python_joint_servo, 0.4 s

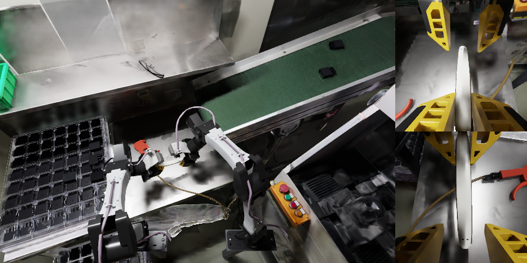R joints 32 115 101 -64 -38 -80, 308 79 157, -19 61 -77, 91 40 9, 44. L joints 13 72 48 -46 54 71, 272 159 162, 39 -73 -56, -90 -43 -8, 15. Camera -117 21 983, 57 -2 -82, -1 -100 2
right.servo_j([0.550, 1.999, 1.754, -1.125, -0.659, -1.396])
right.gripper.move(0.044)
left.servo_j([0.235, 1.250, 0.835, -0.798, 0.937, 1.231])
left.gripper.move(0.015)

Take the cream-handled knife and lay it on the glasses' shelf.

right.servo_j([0.522, 1.995, 1.808, -1.211, -0.666, -1.443])
right.gripper.move(0.045)
left.servo_j([0.245, 1.259, 0.852, -0.817, 0.978, 1.263])
left.gripper.move(0.000)
